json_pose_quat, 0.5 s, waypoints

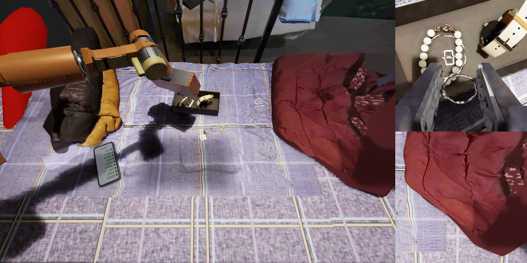R 428 -460 327, 28 0 -96, 2 -100 1, 84. L 572 49 108, 28 -26 -92, -42 -90 13, 18. Camera 170 2 586, 45 0 -89, 0 -100 0
{"right": {"position": [0.428, -0.460, 0.327], "rotation": [0.003, 0.990, 0.013, 0.140], "gripper": 0.084}, "left": {"position": [0.572, 0.049, 0.108], "rotation": [0.102, 0.960, -0.203, 0.165], "gripper": 0.018}}

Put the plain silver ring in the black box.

{"right": {"position": [0.429, -0.462, 0.328]}, "left": {"position": [0.604, 0.028, 0.045], "rotation": [0.123, 0.952, -0.168, 0.225], "gripper": 0.017}}
